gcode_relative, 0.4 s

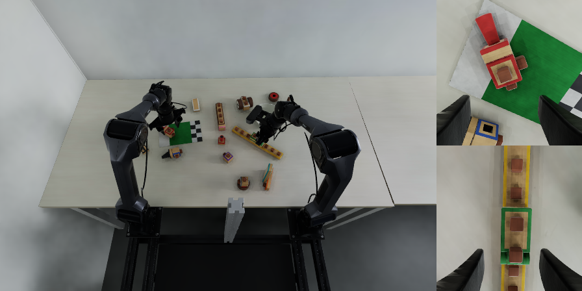R 347 -159 83, 12 19 -97, 83 -56 -1, 49. L 384 243 80, 0 3 -100, 57 -82 -3, 62. Camera -170 16 934, 48 1 -88, 2 -100 0

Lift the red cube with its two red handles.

T1 G91 G1 X0.0 Y0.0 Z0.0 A0.0 B0.0 C0.0 S49.3
T2 G91 G1 X12.2 Y8.7 Z-9.7 A-0.8 B0.3 C15.4 S62.6
